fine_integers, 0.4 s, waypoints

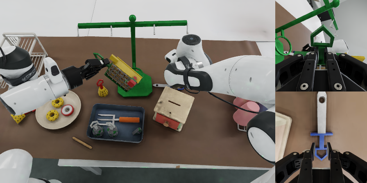R 542 -189 40, 8 -1 -100, 100 -5 8, 30. L 438 138 324, 64 -75 -16, -19 -36 91, 13. Camera -14 -2 856, 52 2 -85, 3 -100 0
54166,-18888,4033,22311,21175,816,3023,43793,13774,32365,17785,2862,8005,1308

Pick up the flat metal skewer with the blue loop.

54350,-18884,1993,22259,21203,910,3000,43816,13786,32345,17793,2877,8007,50
